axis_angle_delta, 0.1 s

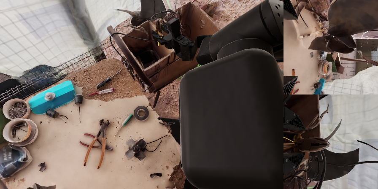R 182 -618 36, 57 -71 -40, -75 -66 9, 49. L 267 220 187, 96 -14 -25, -14 -99 1, 108. Camera 182 52 816, 5 -35 -94, -99 -13 0

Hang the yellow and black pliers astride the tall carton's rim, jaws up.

right position: -0.1 0.0 0.0; gripper: 7.2
